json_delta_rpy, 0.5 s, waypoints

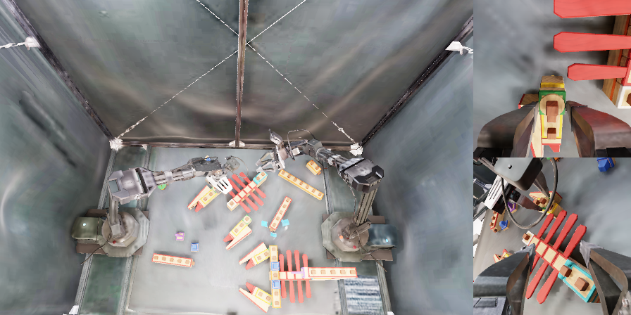R 269 -93 130, -27 89 -37, 77 -3 -64, 47. L 190 91 61, -2 1 -100, -71 -70 0, 30. Camera -220 17 1235, 43 -1 -90, 2 -100 2

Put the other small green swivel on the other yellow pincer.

{"right": {"position": {"x": -0.8, "y": -0.3, "z": 2.4}, "rotation": {"roll": 0.2, "pitch": -0.1, "yaw": 0.2}}, "left": {"position": {"x": -1.3, "y": 2.7, "z": -10.1}, "rotation": {"roll": 1.6, "pitch": 0.2, "yaw": -0.2}, "grip": 0.00}}
